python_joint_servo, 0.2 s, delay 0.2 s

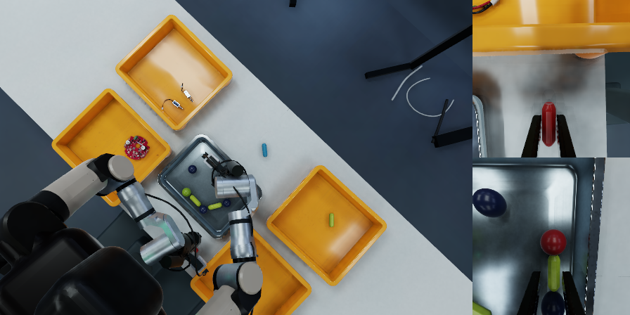R joints -70 -20 56 -57 -61 63 -134, 381 8 31, -1 26 -97, 100 2 0, 25. L joints -57 18 -88 -103 28 68 76, 96 -101 26, -2 -34 -94, -100 7 0, 17. Camera 410 -26 1190, 4 4 -100, 70 -72 0
right.servo_j([-1.223, -0.350, 0.986, -0.998, -1.065, 1.101, -2.338])
right.gripper.move(0.025)
left.servo_j([-0.991, 0.314, -1.528, -1.806, 0.481, 1.188, 1.323])
left.gripper.move(0.017)

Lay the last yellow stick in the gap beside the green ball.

right.servo_j([-1.203, -0.624, 0.952, -1.381, -1.116, 1.173, -2.060])
right.gripper.move(0.055)
left.servo_j([-1.019, 0.468, -1.381, -2.092, 0.525, 1.381, 1.162])
left.gripper.move(0.002)
